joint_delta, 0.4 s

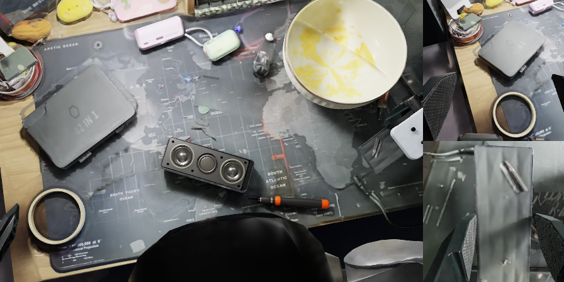R joints -17 -91 37 19 14 -45 69, 155 -295 68, -15 31 -94, 91 41 -1, 49. L joints 22 40 72 -46 -19 70 -80, 164 283 181, 75 -30 -59, -36 -93 1, 82. Camera 104 6 719, 15 -3 -99, -19 -98 0

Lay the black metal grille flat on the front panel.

R537435500293500647418486
